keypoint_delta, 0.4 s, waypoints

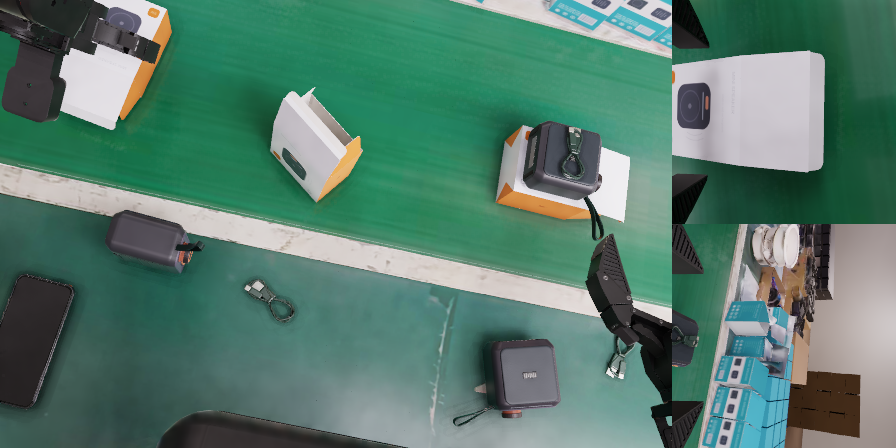R 423 591 141, -5 26 96, 100 -3 6, 108. L -184 776 410, 12 93 36, -95 0 33, 108. Camera 845, 14 97 21, 99 -15 0

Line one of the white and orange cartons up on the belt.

L506541514500500500499500499
